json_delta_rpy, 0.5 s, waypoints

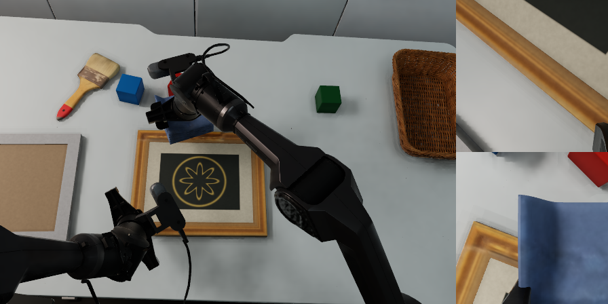R 439 53 101, 31 13 -94, 37 -93 -1, 87. L 210 141 60, 46 11 -88, -75 -49 -45, 0. Camera 3 1 852, 42 -5 -91, 0 -100 6

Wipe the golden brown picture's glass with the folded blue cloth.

{"right": {"position": {"x": -66.0, "y": 79.6, "z": -29.1}, "rotation": {"roll": 0.2, "pitch": -2.3, "yaw": 5.1}, "grip": 0.46}, "left": {"position": {"x": -0.1, "y": 0.2, "z": -0.2}, "rotation": {"roll": 0.0, "pitch": 0.0, "yaw": 0.1}}}
